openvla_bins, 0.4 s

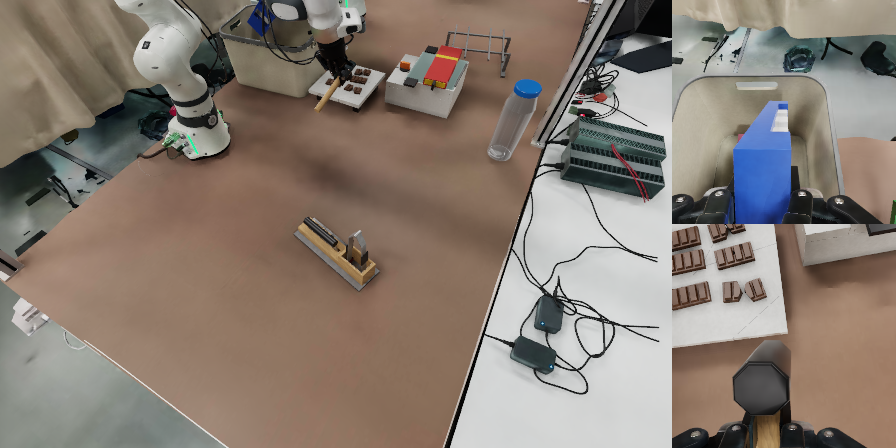R 12 -450 1128, 18 34 92, 81 47 -34, 19. L -184 -821 1251, -58 23 78, 40 -75 52, 33. Camera 851, -3 -59 -81

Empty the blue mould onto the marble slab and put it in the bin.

127 154 140 123 128 140 1 129 154 164 129 126 129 1
